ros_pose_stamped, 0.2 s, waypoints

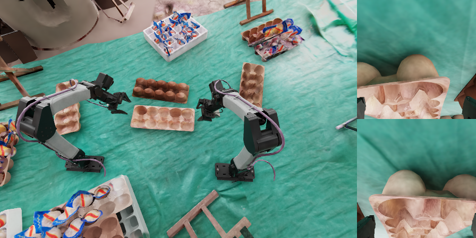R 292 -205 79, -4 54 -84, -99 -12 -3, 70. L 311 206 82, 1 -55 -84, 99 -13 9, 70. Camera -67 -127 888, 37 4 -93, 6 -100 -2
right_pose: {position: {x: 0.2920, y: -0.2053, z: 0.0788}, orientation: {x: -0.720, y: 0.634, z: 0.200, w: 0.198}}
right_gripper: {position: 0.0698}
left_pose: {position: {x: 0.3114, y: 0.2064, z: 0.0820}, orientation: {x: 0.728, y: 0.624, z: -0.181, w: 0.219}}
left_gripper: {position: 0.0702}

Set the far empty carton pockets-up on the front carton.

right_pose: {position: {x: 0.3190, y: -0.2049, z: 0.1022}, orientation: {x: -0.815, y: 0.492, z: 0.151, w: 0.267}}
right_gripper: {position: 0.0703}
left_pose: {position: {x: 0.3261, y: 0.2175, z: 0.1019}, orientation: {x: 0.828, y: 0.476, z: -0.160, w: 0.250}}
left_gripper: {position: 0.0703}
